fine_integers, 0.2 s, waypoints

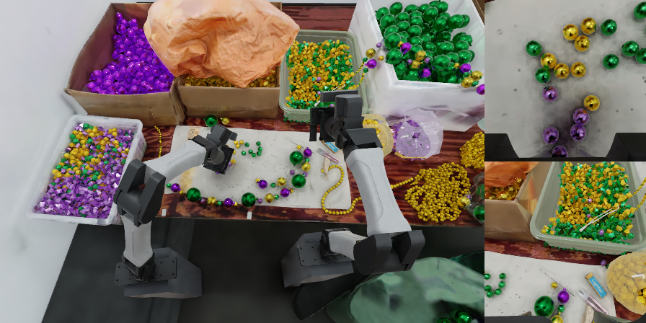R 331 -310 233, 75 -2 -66, -3 -100 1, 73. L 333 45 21, 32 -17 -93, -46 -89 1, 36. Camera -124 -19 958, 46 -3 -89, -10 -100 -2
33140,-31037,23299,28475,-339,12875,7287,33282,4507,2129,29158,-7121,5393,3569

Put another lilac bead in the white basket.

33132,-31038,23277,28479,-338,12863,7287,33290,4736,1678,29232,-7106,5248,3700
